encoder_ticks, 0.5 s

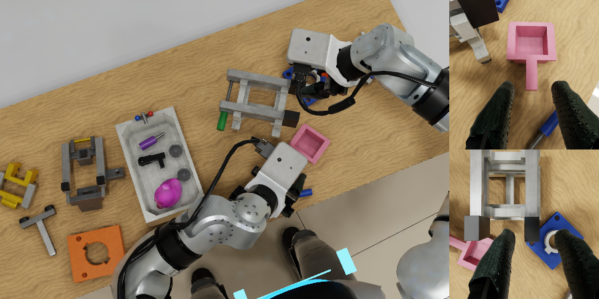R joints -64 -65 50 7 43 57 52, 343 -167 135, 28 40 -87, 83 -56 1, 36. L joints -52 22 -52 -19 -91 66 49, 229 -93 74, 36 -60 -71, -86 -52 0, 33. Camera 85 78 951, 24 -10 -97, -38 -92 0
1324,1308,2614,2128,2533,2696,2641,36,1460,2299,1456,1826,1013,2800,2606,33

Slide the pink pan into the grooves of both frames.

1337,1343,2617,2143,2532,2689,2614,36,1460,2299,1456,1826,1013,2800,2606,34
